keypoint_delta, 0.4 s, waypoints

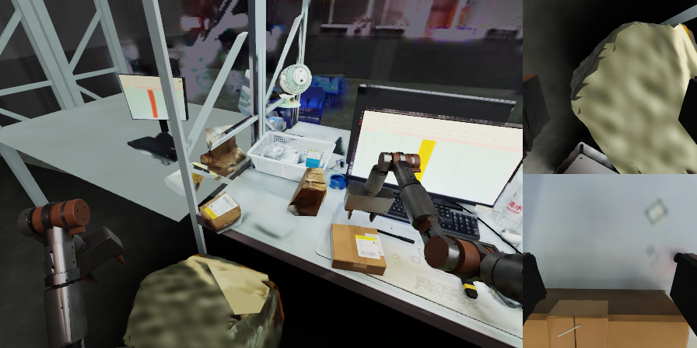R 367 650 692, 4 97 22, 98 0 -18, 72. L -442 612 441, 1 95 31, 76 -21 61, 72. Base. Camera 721, 0 55 83, 100 1 0

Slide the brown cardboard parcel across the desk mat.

R502517500501498506501499504 L500500500 B500500500
